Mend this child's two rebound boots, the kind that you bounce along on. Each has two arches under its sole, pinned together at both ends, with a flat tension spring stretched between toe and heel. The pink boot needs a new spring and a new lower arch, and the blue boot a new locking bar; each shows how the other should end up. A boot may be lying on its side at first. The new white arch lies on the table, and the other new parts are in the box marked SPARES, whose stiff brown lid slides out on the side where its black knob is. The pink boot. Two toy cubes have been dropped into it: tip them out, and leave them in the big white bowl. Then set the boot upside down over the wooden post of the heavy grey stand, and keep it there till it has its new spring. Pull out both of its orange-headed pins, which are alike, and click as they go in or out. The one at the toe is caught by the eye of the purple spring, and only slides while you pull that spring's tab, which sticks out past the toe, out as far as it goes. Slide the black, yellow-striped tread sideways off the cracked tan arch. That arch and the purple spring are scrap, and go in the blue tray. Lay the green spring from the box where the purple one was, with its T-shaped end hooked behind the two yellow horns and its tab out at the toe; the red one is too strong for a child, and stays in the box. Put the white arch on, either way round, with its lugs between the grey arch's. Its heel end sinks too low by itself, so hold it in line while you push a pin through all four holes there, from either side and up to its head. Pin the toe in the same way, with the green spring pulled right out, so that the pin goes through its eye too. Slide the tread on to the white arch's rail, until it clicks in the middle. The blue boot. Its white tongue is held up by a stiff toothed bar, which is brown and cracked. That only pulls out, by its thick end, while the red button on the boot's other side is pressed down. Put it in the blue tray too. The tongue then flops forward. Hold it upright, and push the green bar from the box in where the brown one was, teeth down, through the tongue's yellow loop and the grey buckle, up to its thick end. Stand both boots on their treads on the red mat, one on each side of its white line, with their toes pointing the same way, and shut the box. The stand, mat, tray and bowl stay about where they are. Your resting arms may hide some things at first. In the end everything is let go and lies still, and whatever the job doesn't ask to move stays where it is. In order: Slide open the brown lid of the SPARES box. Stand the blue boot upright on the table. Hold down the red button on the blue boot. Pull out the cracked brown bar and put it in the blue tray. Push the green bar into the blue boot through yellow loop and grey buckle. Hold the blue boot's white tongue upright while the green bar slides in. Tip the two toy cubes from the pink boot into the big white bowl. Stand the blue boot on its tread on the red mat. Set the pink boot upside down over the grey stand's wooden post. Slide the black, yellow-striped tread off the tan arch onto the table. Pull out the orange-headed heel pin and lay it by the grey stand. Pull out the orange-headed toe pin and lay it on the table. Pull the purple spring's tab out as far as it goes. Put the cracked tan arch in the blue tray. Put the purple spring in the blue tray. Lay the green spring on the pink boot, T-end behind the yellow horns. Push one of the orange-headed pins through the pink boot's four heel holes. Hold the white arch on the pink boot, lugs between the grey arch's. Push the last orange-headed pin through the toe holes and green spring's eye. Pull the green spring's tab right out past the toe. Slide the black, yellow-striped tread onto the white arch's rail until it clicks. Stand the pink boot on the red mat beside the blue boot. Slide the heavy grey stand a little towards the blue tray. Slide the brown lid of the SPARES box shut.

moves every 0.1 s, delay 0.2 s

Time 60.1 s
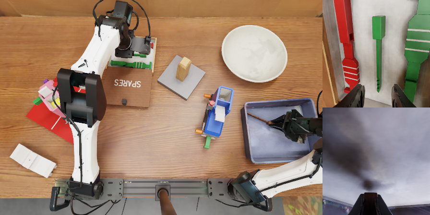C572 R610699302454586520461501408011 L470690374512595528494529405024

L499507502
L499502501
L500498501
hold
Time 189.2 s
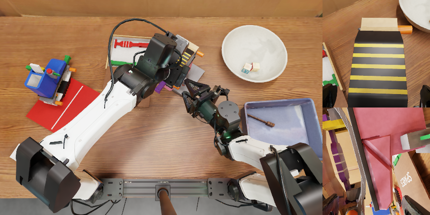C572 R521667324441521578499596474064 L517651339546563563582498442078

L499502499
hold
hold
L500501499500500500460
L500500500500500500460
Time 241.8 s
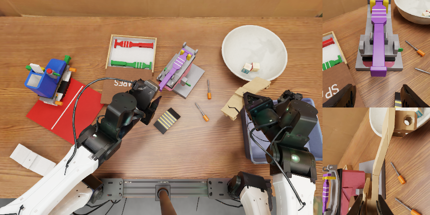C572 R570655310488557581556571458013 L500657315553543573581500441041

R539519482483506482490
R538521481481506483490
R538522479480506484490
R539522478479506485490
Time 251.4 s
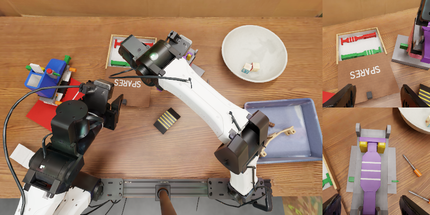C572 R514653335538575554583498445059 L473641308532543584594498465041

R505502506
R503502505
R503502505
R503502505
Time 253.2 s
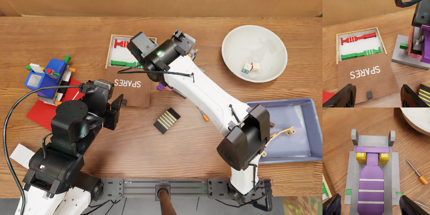C572 R518660341539575554583498444059 L473641308532543584594498465041

R504499503
R502499503
R502500503
R502501502
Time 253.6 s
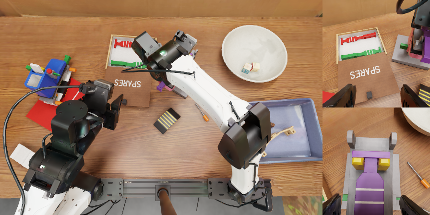C572 R519663343539575554583498444059 L473641308532543584594498465041

R502500501
R501498500
R501496500
R501496499
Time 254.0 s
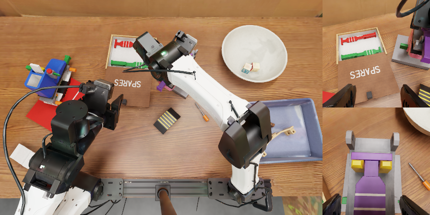C572 R520664344538575554583498444059 L473641308532543584594498465041

R501496499
R500496500
R500495500
R500495500
R500495500
R500495500
R500495500
R500495500
R500495500
R500496500
R500497500
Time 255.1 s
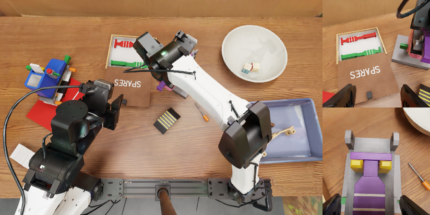C572 R520664344538575554583498444059 L473641308532543584594498465041

hold
hold
hold
R500500500500500500460
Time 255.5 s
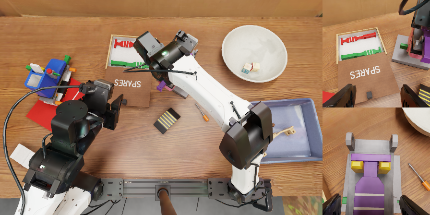C572 R520663344538575554583498444059 L473641308532543584594498465041

R500500500500500500460
R500500500500500500462
R500500500500500500473
R500500500500500500474
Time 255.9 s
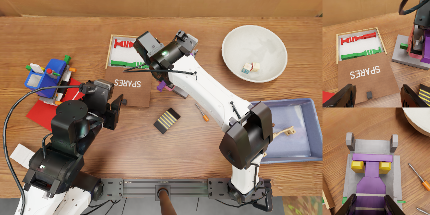C572 R520663344538575554583498444028 L473641308532543584594498465041

R500500500500500500474
R498495503
R496491505501500501490
R495483505
R496478505
R498475502
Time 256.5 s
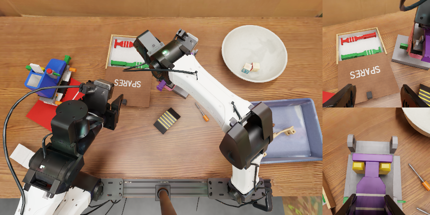C572 R520662344538575554583499444028 L473641308532543584594498465041

R501476499500500499490
R500486500
R498494502
R497499503
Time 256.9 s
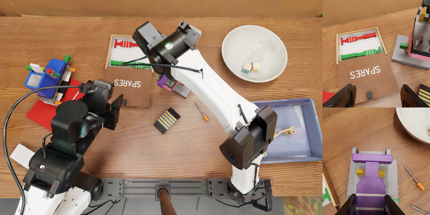C572 R521653343537575555583499444028 L473641308532543584594498465041

R498501502
R497501502
R497501503
R497502503
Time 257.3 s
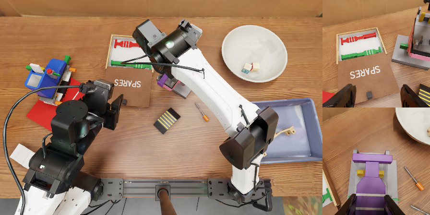C572 R521652343537575555583500444028 L473641308532543584594498465041

R498505502
R499507501
R500506501
R500502501
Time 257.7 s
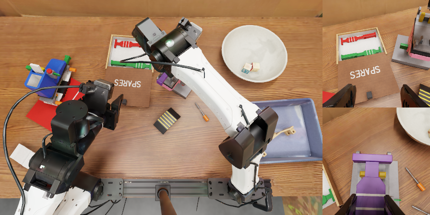C572 R520651344537575555583500444028 L473641308532543584594498465041

hold
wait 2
R508497495500502501490 L501502503500504502500
R516495491501504502490 L502505507500508504500
R523499487500505502490 L500509512500513507486
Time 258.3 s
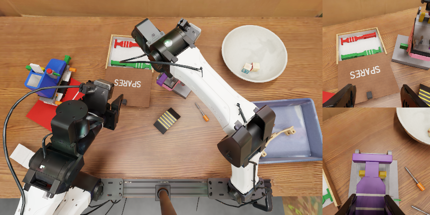C572 R520652344538575555583499444028 L473641308532543584594499465041

R530500485500506503490 L500513517499516509486
R534500485501507505490 L499517522498520512493
R537502484501507506490 L499517525499522513500
R538505482500507505490 L497517527499523513500
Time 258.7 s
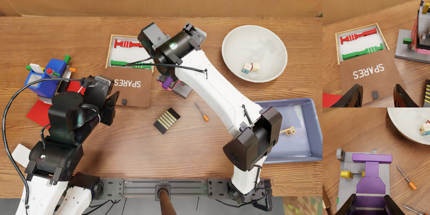C572 R526655341541575552581496442028 L470645313535548580591503458028

R537507481498506505490 L496519527499524513500
R536509481498505505490 L495518528500524513500
R535510481498505505490 L495519528500523513500
R535510480498505505490 L494520527499523513500
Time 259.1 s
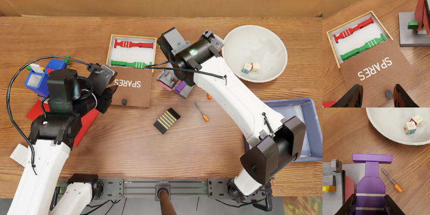C572 R538657337543576548576497436028 L467654322541559570581511443028

R534511481498505505490 L493521527498523513500
R534511481498505505490 L492522527498522513500
R534512480497504505490 L491523528498522513500
R534512480497504505490 L489524527498521514500
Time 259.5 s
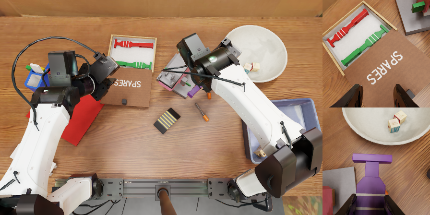C572 R550660333545578544571498430028 L463661331546568557566517427028

R533512480497504505490 L486525528497521515500
R533513480498503504490 L486526528497521515500
R532514480498503504490 L485527529497520515500
R532514480497503504490 L485528528496520514500
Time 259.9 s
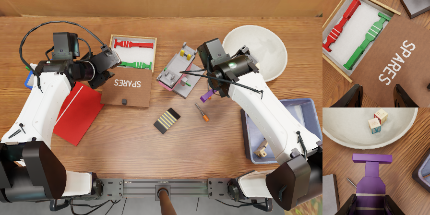C572 R563664328546580538565499424028 L459670342546578542545520413028

R532514481497503505490 L485528527496520514500
R531514481497503505490 L490529527496521514500
R530515480497503505490 L495529527496523514500
R529515480498503505490 L493530527496522514500
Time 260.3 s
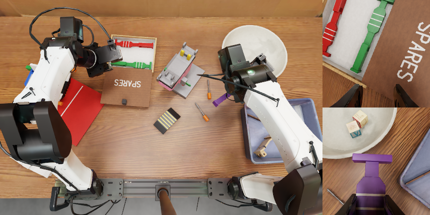C572 R574667324547581534560498420028 L456677350542586530528519406028

R529515481498503505490 L490530527496521513500
R529515481498502505490 L488531526495520512500
R529515481498502505490 L488532525494519512500
R528515481498502505490 L494527517496514508500
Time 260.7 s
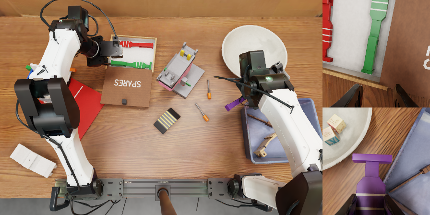C572 R587671319548583528553498415028 L451685361534593517504516401028

R527515481498502505490 L501523509498509504500
R527518482497502505490 L505516502499505501500
R527521482496502505490 L506512502500502499500
R526521482496502505490 L505512500
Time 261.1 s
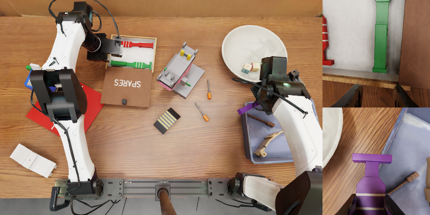C572 R597674314548585524548497412028 L449690366529595511494514401028

R525521482496501505490 L504512499
R525522482496501506490 L504512496497501499500
R525523483496502506490 L504512496497501499500
R524525483496502506490 L504512496497501499500
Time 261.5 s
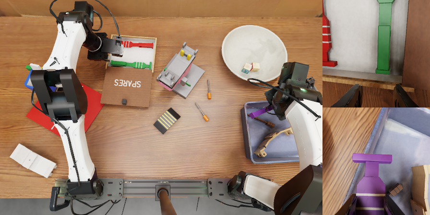C572 R609677310548586519541497409028 L449690367529595513494515401028

R522526483497502506490 L504512496497501498500
R510535486498501506490 L504512496497501499500
R499540490498499505490 L504511496497501499500
R490537492498498506490 L503508497
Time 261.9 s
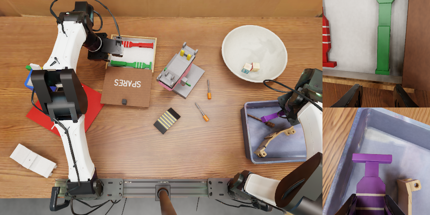C572 R620681306548587514535495406028 L450691367529595512493515401028

R490533493498498505490 L502504497
R492527495500498504490 L501502498
R492527495499498504490 L501501498
R491525493499498505490
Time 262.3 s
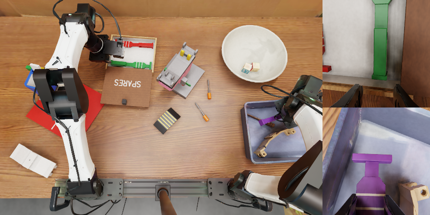C572 R621690305547587513535495406028 L450693366529595510493513401028

R491522494499499504490
R491518493500499504490
R493515496500499504490
R494514498501499503490
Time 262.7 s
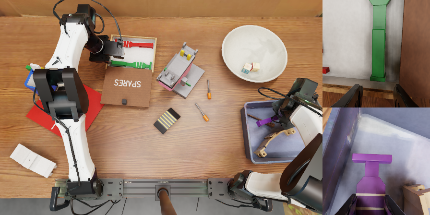C572 R621694305547587513535495407028 L451693366530595510493512401028

R495514501502499503490
R495513501502499503490
R494513497500499504490
R493511495500499504490
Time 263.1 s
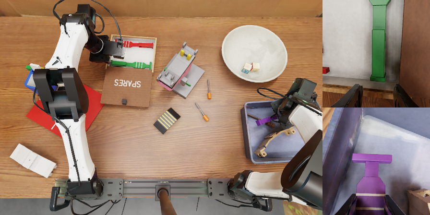C572 R621696307548587514535496407028 L451693366530595510493512401028

R493509495500499504490
R493508495501499503490
R493508496501499503490
R493509495500499504490
R493507495500499503490
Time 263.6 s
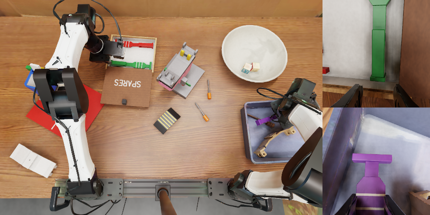C572 R621697307547587514535496407028 L451693366530595510493512401028

R495504497
R497502499
R499498501
R501497502
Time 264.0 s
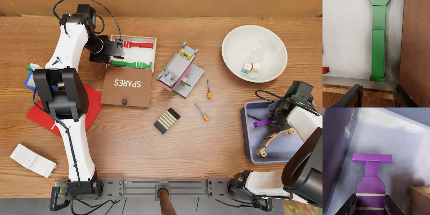C572 R620699305545588514536497407028 L451693366530595510493512401028

R501497501
R501497501
R501497501
R501497501
R501498501
R500498501
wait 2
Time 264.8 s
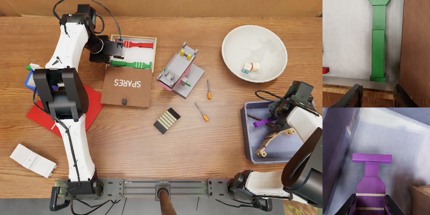C572 R619699306544588515536497407028 L451693366530595510493512401028

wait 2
R500500500500500500516
R500500499500500500516
R500500500500500500513
hold
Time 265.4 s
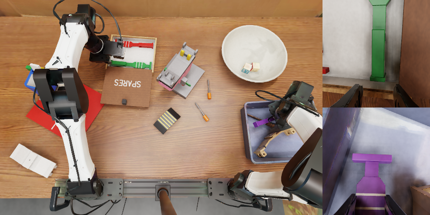C572 R620699306545588515536498407035 L451693366530595510493512401028

hold
hold
R499493506501499500500 L500503501
R497485512502497499500 L502507501
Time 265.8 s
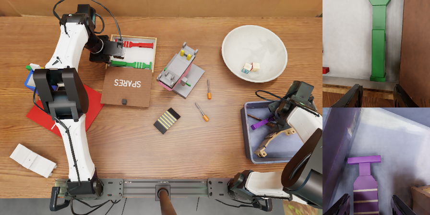C572 R620699306545588515536498407042 L451693366530595510493512401028

R498478512503499499500 L503513501
R499471513504500498500 L505517502
R500466513505500498500 L507520503
R501466511505501498500 L507521503
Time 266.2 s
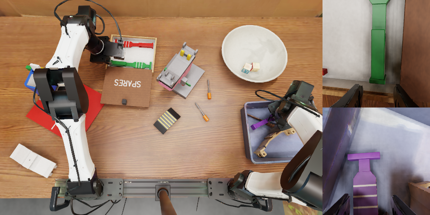C572 R619697305544589515537497407042 L451695366530595510493513401028

R502469510505501498500 L507523502
R502477510504501499500 L504519500
R501480507 L503515500
R500482505501501500500 L502511501
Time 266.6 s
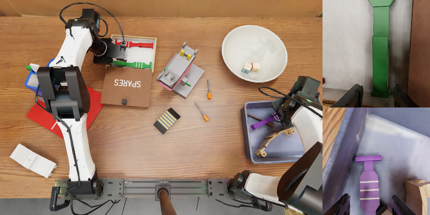C572 R618689306545588516538498407042 L453699367530595511491514401028

R501481504 L502511501
R502480506 L502512501
R502481505502501499500 L502512501
R502482504 L502512501
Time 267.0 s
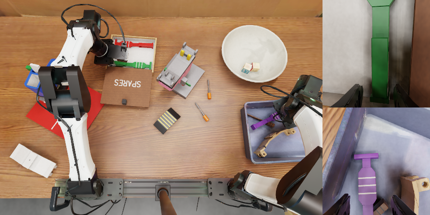C572 R618687305544589515538497407042 L453701367530595511491514401028

R502483504 L502511501
R503485505 L502509502
R503487506 L502508501
R503489507 L501508501
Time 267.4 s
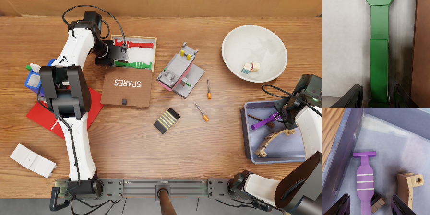C572 R617685303544589514538496407042 L453702367530595510491513401028

R503489507 L501508501
R503489507 L501508501
R504489507 L501506501
R503492506 L500502501
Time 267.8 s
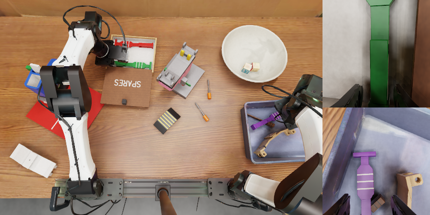C572 R617684303544589514538496407042 L453703367530595510491513401028

R501496503
hold
hold
hold
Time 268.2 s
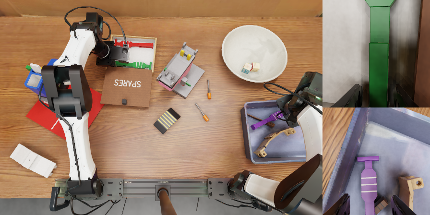C572 R618682305545588516537498407042 L454704367530595509492512401028

hold
L499500501501500501472
L499500501501500501472
L500500500500500500481
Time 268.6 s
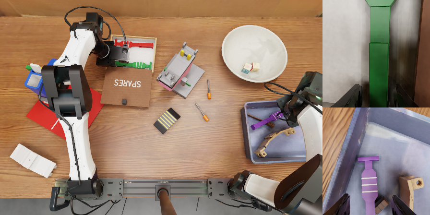C572 R618682305545588516537498407042 L454704367530595509492512401024

L499500500500500500481
L500500500500500500481
L499493505502500501490
L499486510503500501490
L499479511503500501490
L500473510503500500490
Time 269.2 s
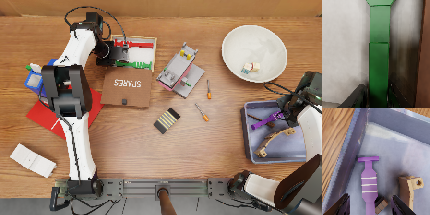C572 R618682305545588516537498407042 L453704368530595510492513401020

L502471503501501499490
L502471497500501499490
L502478498
L502482501
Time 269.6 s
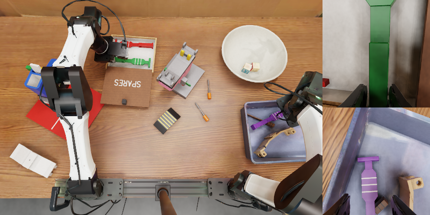C572 R618682305545588516537498407042 L453698369529595509492512401020

L502482504503501499490
L502482504503500499490
L502482505504500499490
L502484505504501499490
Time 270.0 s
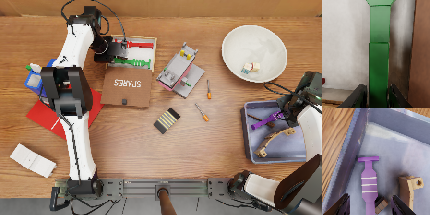C572 R618682305545588516537498407042 L453698368529596508492510401020

L502484504503501499490
L502485504503500499490
L502489503503500499490
L503492501
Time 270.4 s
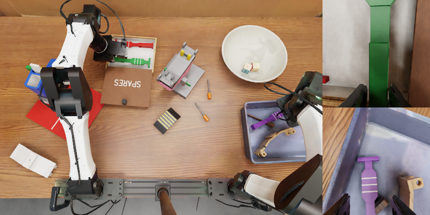C572 R618682305545588516537498407042 L453696369529595509492512401020

L502493499
L502494499
L502497499
L501501498
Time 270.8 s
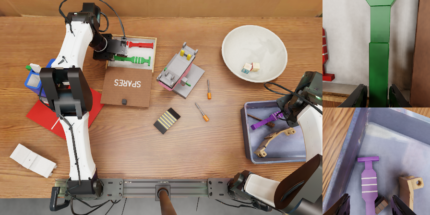C572 R618682305545588516537498407042 L453694369529595510492513401020

L501504498
L500504498
L500504498
L500504498
L500503499
